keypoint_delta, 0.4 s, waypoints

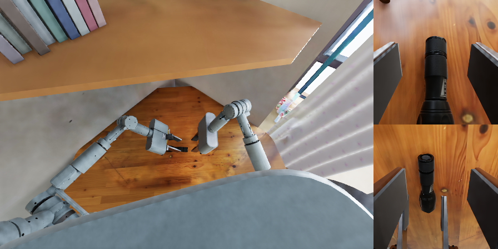R 60 731 316, -32 95 0, -2 0 -100, 51. L -25 788 338, 71 70 -3, -3 -1 -100, 54. Base. Head -15 60. Camera 856, 2 86 51, 100 -3 0

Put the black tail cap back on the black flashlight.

R500500500500500495500500504 L473456501500501506500500497 B500500500 E500499
